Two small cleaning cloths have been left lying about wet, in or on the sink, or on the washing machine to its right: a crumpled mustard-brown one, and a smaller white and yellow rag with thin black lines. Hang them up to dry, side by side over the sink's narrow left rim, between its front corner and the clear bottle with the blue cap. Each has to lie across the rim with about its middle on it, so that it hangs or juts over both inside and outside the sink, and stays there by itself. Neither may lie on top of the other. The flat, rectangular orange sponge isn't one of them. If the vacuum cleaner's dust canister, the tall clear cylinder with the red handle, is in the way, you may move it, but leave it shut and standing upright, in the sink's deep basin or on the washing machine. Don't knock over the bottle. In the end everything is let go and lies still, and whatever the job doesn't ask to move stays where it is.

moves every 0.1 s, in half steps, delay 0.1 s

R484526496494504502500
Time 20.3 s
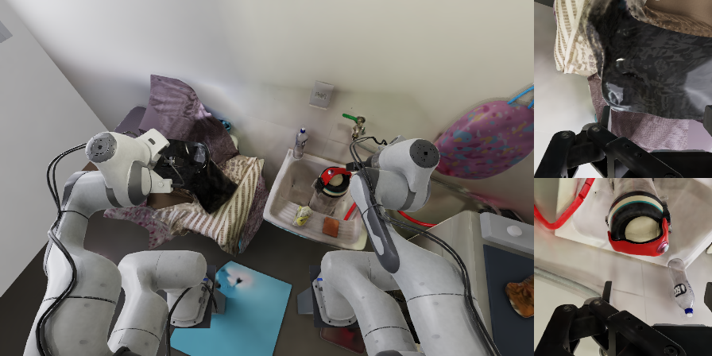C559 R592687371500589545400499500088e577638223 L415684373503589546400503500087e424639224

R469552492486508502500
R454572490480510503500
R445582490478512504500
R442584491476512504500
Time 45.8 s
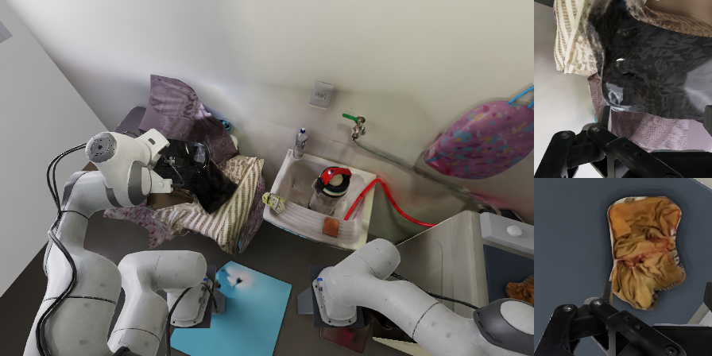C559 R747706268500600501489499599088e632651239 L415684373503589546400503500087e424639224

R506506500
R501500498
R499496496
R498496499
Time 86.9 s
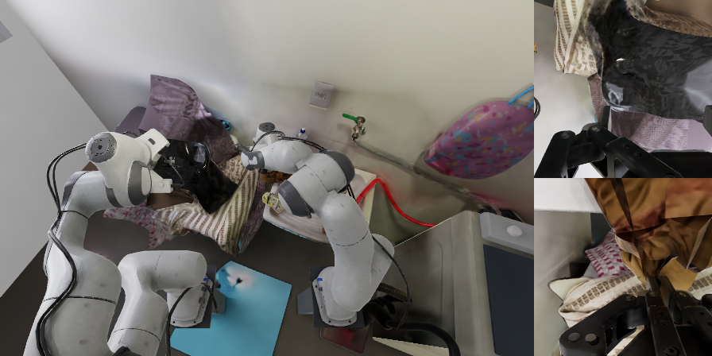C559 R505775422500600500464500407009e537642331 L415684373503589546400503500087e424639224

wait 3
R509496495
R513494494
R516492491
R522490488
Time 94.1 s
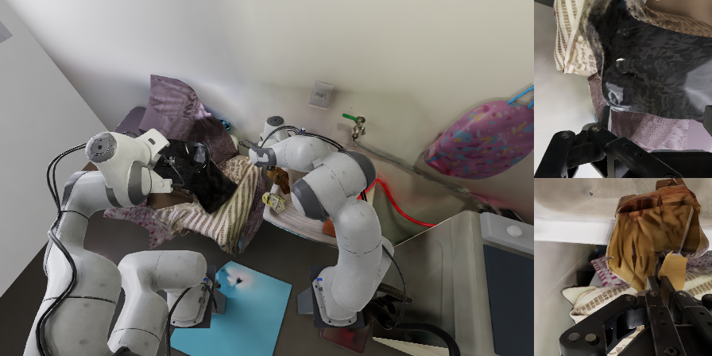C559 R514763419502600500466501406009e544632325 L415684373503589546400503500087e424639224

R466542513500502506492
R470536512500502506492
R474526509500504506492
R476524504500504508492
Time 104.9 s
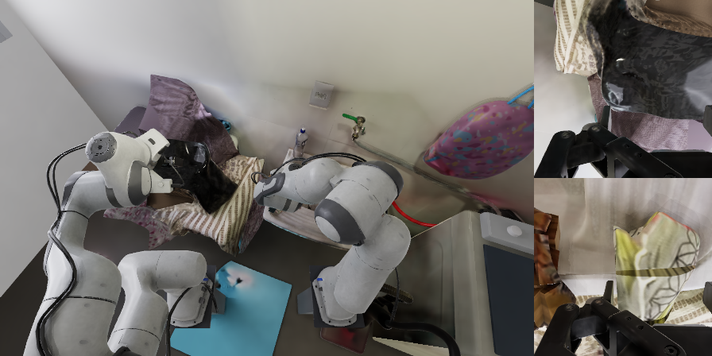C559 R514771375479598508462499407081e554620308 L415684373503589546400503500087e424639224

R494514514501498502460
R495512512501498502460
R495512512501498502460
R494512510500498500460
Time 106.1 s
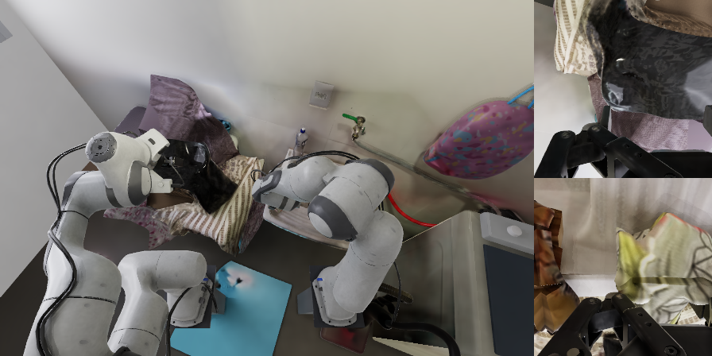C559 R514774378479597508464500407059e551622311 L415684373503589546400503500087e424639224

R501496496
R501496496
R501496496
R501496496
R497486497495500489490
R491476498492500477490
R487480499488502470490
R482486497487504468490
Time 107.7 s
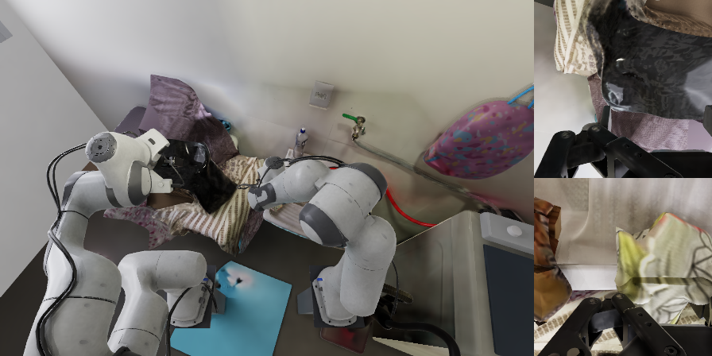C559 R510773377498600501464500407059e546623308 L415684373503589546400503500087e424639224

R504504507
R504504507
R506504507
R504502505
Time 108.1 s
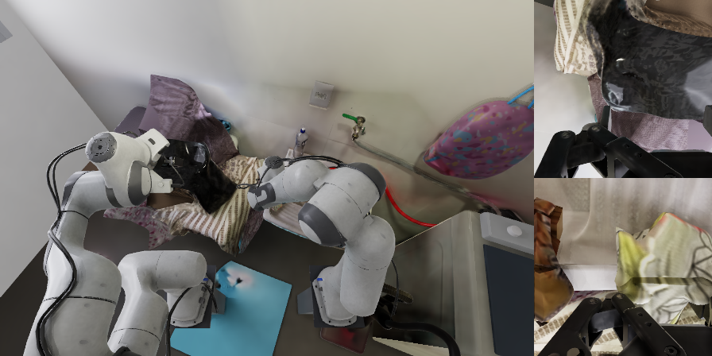C559 R510773378499600500464500407059e545623308 L415684373503589546400503500087e424639224

hold
hold
hold
hold
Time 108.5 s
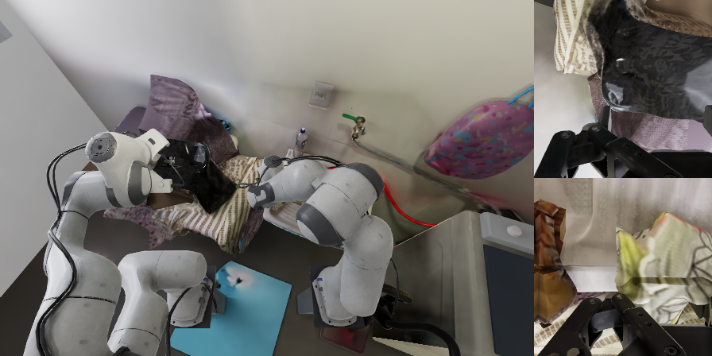C559 R511774379500600500464500407059e544624308 L415684373503589546400503500087e424639224

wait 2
R503500497
R507500496
R511500495
R512500492
R512500492500500500514
R510500491501500502509
R506498492501500502509
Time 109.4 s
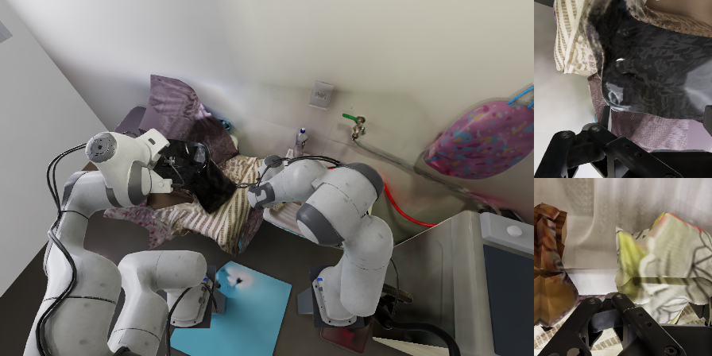C559 R512774379501600500463500407061e544624308 L415684373503589546400503500087e424639224

R504498493
R504498493
R504498493
R504498493
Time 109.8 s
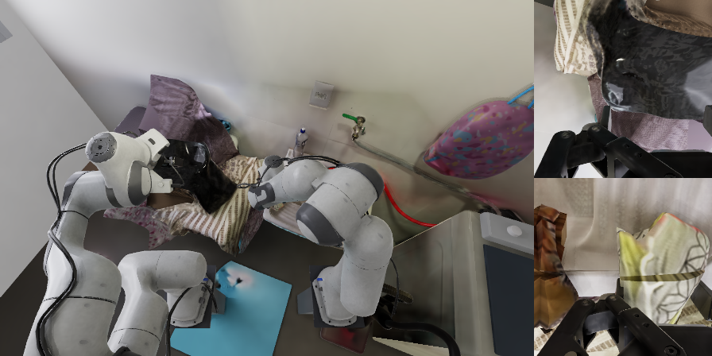C559 R512774378501600500463500407067e544624308 L415684373503589546400503500087e424639224

R503496495
R499494498
R498494499
R498496501
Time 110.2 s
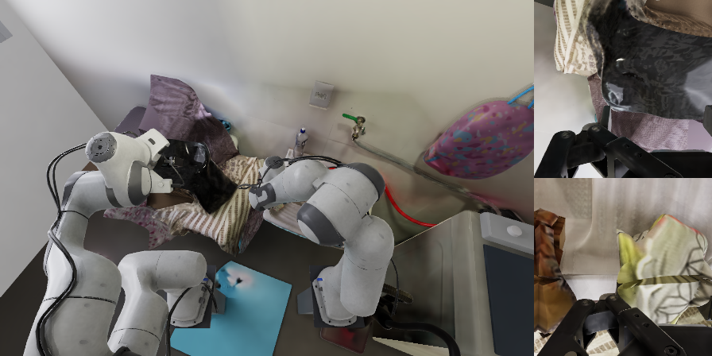C559 R513774378501600500463500407067e545623308 L415684373503589546400503500087e424639224

R498498501501500502520
R498500501500500500520
R498500501500500500518
R499502502500500500509
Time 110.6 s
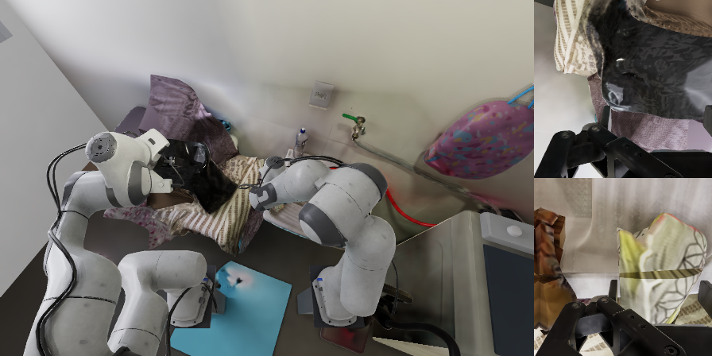C559 R512773378500600500463500407083e546623308 L415684373503589546400503500087e424639224

hold
hold
hold
hold
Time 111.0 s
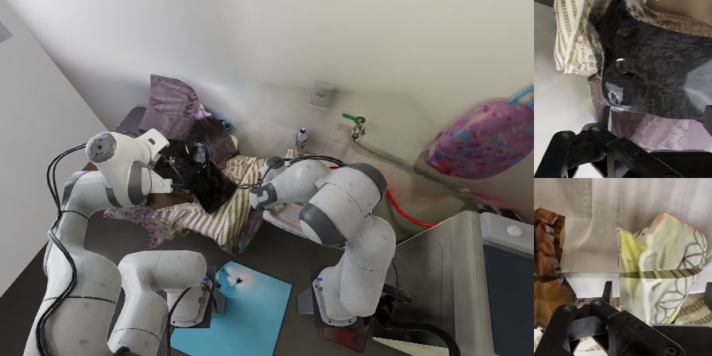C559 R512773378500600500463500407087e546623308 L415684373503589546400503500087e424639224

hold
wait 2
R501458502
R501414502
R505374509
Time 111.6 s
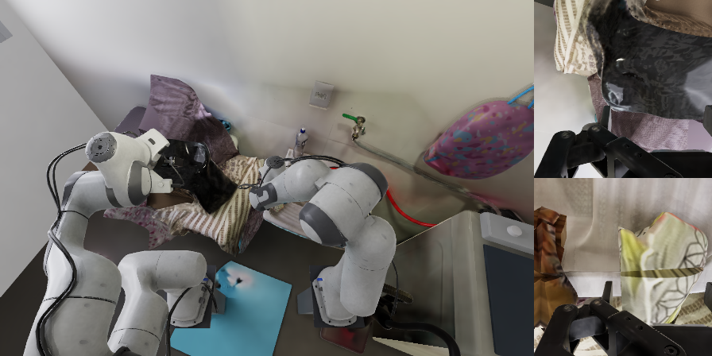C559 R512772379500600501464501407087e548622307 L415684373503589546400503500087e424639224

R506348509
R517348524494502502500
R530358542494504502500
R540376562494504500500
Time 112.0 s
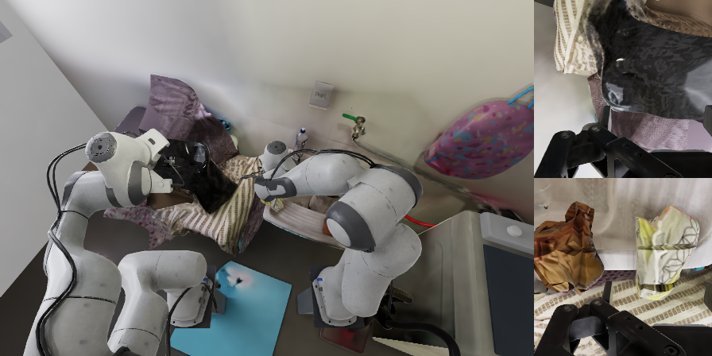C559 R513753384499600502465502406087e561616303 L415684373503589546400503500087e424639224

R546390577
R536428556
R525460530498498494500
R513488509498498492500
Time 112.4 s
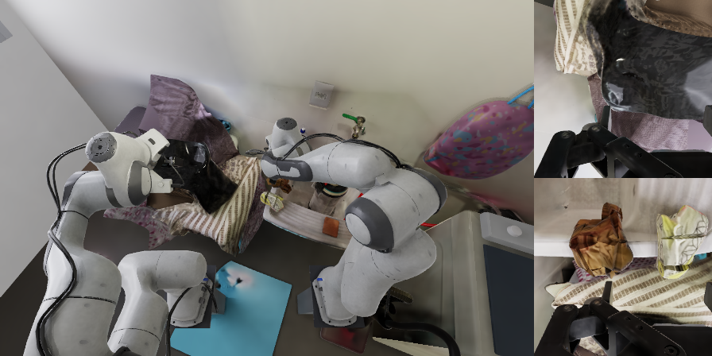C559 R518737394497600501462500407087e570614301 L415684373503589546400503500087e424639224

R509500495498498492500
R507500494496498493500
R507500494496498493500
R503500497498498494500
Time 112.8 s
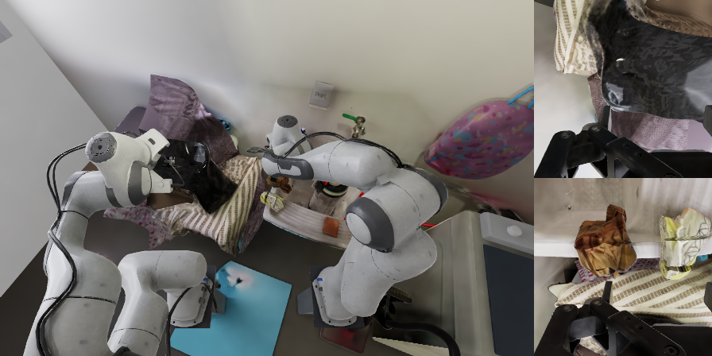C559 R519736394498600501463500407087e570614301 L415684373503589546400503500087e424639224

hold
hold
hold
R503500503
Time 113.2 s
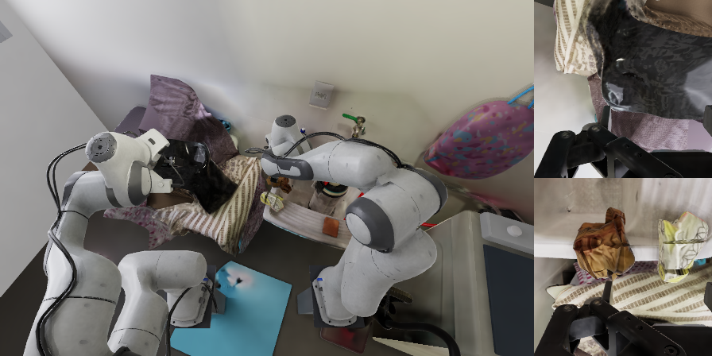C559 R519736394500600500465500406087e570614301 L415684373503589546400503500087e424639224

hold
hold
hold
hold
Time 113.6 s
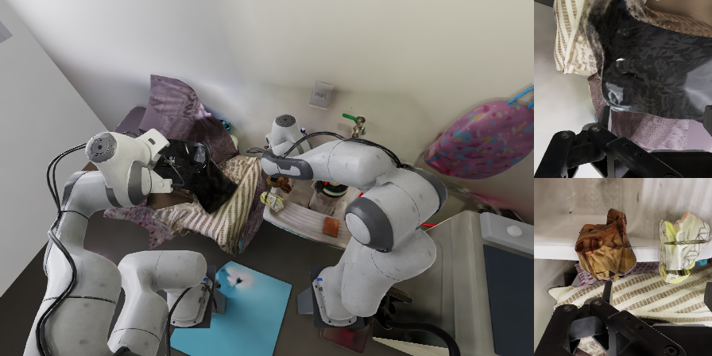C559 R519736394500600500464500407087e569614302 L415684373503589546400503500087e424639224

hold
hold
hold
hold
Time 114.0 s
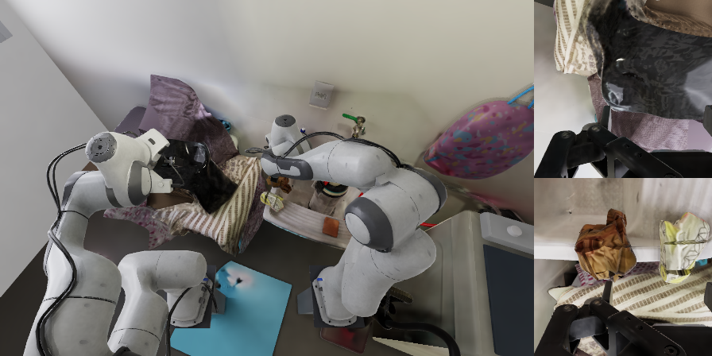C559 R519736394500600500464500407087e569614302 L415684373503589546400503500087e424639224

hold
hold
hold
hold
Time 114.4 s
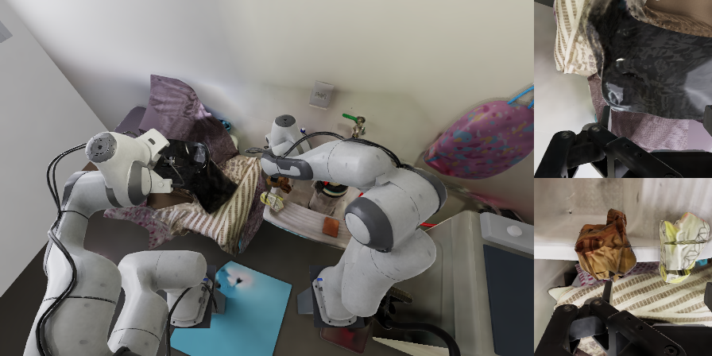C559 R519736394500600500464500407087e569614302 L415684373503589546400503500087e424639224

hold
hold
hold
hold
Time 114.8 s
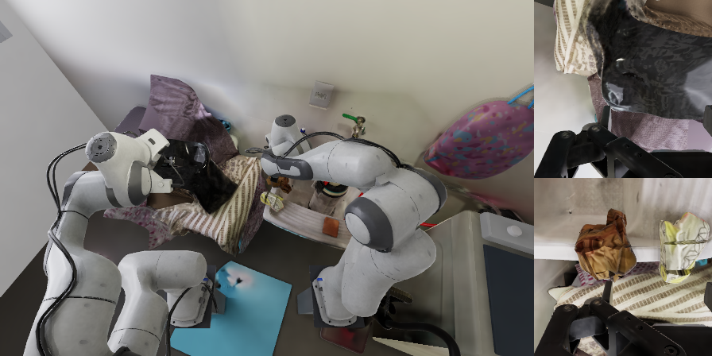C559 R519736394500600500464500407087e569614302 L415684373503589546400503500087e424639224

done
